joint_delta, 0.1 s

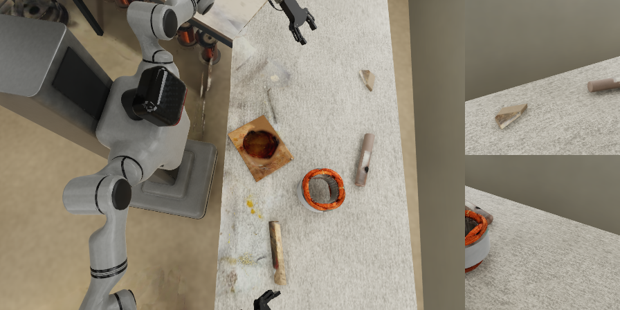R joints 12 66 -50 -76 -93 -90 134, 425 -425 179, 69 33 -65, 50 -86 9, 57. L joints -13 -73 43 84 98 93 -151, 430 408 193, 73 -33 -59, -41 -91 0, 66. Camera 276 -242 859, -4 27 -96, 99 16 0

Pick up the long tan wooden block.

R547476459563501473412499
